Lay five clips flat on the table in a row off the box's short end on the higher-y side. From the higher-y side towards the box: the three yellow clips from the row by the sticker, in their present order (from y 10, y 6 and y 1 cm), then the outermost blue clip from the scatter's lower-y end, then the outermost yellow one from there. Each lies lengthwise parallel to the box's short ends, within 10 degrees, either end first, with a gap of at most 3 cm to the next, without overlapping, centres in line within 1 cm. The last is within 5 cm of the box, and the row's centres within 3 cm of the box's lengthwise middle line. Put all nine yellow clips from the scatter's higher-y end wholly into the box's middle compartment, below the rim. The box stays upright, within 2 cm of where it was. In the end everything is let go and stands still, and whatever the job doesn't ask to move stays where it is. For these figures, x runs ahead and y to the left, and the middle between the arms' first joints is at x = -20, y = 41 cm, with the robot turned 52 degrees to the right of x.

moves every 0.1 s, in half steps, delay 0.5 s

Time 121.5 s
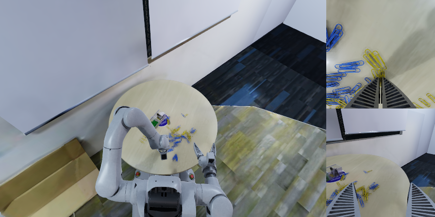C556 R572791374504534594600501496119e544752211 L500828383495594533401500485003e472668349

L506490515
hold
hold
hold
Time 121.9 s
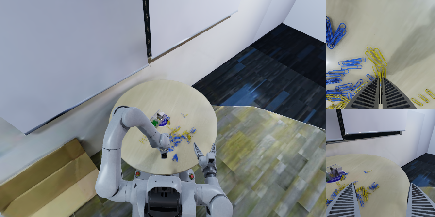C556 R572791374504534594600501496119e544752211 L502824385494594533401499485003e472666348

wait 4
L495504491498500501526
L492508486498498501526
L489510484500498500514
L493508490
L495508491500498500500
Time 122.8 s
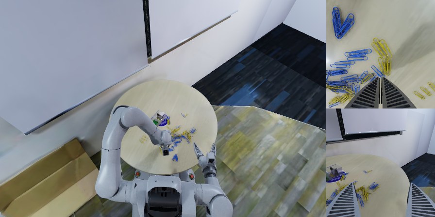C556 R572791374504534594600501496119e544752211 L502823387494594533401500484003e471666348

L495510491
L495510489498498501500
L495510489
L493510490500498500500
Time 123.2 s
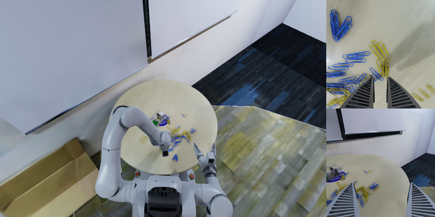C556 R572791374504534594600501496119e544752211 L501824386494594533401500484028e471666348

L494510493
L496506495
L497504497
L497502497
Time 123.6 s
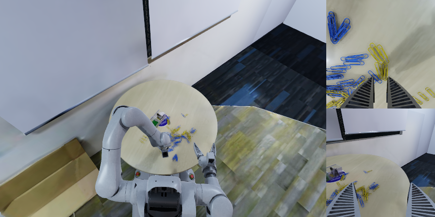C556 R572791374504534594600501496119e544752211 L501825384494594533402500483028e471667349

L497502497
hold
hold
hold
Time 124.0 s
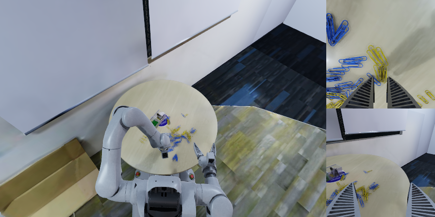C556 R572791374504534594600501496119e544752211 L500826384494594533402500482028e471667349

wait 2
L498504499500498500508
L495508497500498500508
L493510498500500500505
L495506497
L500504500
L502504501
